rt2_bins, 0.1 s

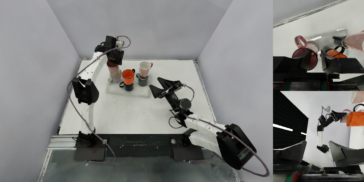R 266 -95 312, 79 52 32, 15 34 -93, 84. L 533 148 198, 60 -23 -77, -34 -94 2, 35. Camera -112 12 858, 51 0 -86, 0 -100 0

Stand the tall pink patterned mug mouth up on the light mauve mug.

0 128 128 128 128 128 128 0 129 128 129 128 128 128 148
